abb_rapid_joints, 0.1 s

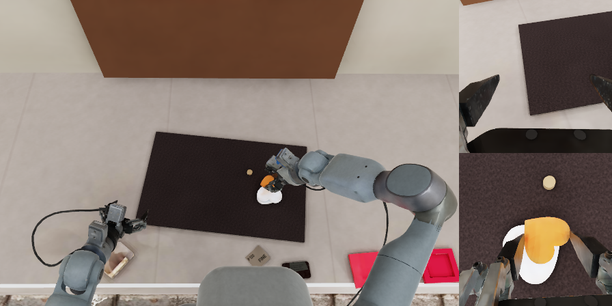R joints 38 62 -113 82 96 -18 -11, 564 -107 64, 24 35 -90, 83 -56 0, 55. L joints 105 -45 -58 -127 -44 35 7, 422 337 191, 79 -20 -58, -26 -96 -3, 101. Camera -7 32 1353, 47 0 -88, 1 -100 0
T_ROB_R: MoveAbsJ [37.7,61.6,-112.8,82.3,96.0,-17.9,-11.1], vmax, fine, tool0;
T_ROB_R: g_MoveTo 54.5;
T_ROB_L: MoveAbsJ [105.5,-44.6,-57.9,-126.7,-44.4,35.4,7.3], vmax, fine, tool0;
T_ROB_L: g_MoveTo 101.4;

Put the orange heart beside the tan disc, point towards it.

T_ROB_R: MoveAbsJ [36.1,64.0,-111.1,76.4,95.9,-19.3,-13.9], vmax, fine, tool0;
T_ROB_R: g_MoveTo 40.4;
